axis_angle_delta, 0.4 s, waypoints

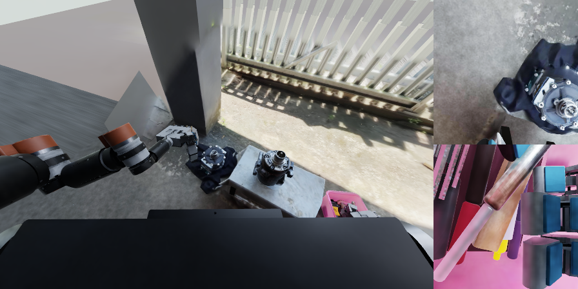R 275 -766 74, -16 -7 -99, 44 89 -13, 0, tips -101 -71 132, -89 -95 125, -49 -85 86, -25 -100 81. L 521 116 401, -32 -3 -95, 90 31 -31, 109, tips -103 46 144, -138 175 141, -108 191 140, -76 201 139. Base. Camera 129 -2 981, 61 -1 -79, -1 -100 0

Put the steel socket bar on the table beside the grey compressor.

right position: 0.8 0.6 1.8; rotation: 0.61 0.46 0.65 1.0; thumb: 0.0 0.0 0.0; index: -0.1 -0.1 0.1; middle: 0.0 0.0 0.0
left position: -0.2 0.0 0.5; rotation: 0.58 0.75 -0.32 0.3; gripper: 11.2; thumb: 0.0 0.0 0.0; index: 0.0 0.0 0.0; middle: 0.0 0.0 0.0; ring: 0.0 0.0 0.0
base: 0.0 0.0 0.1
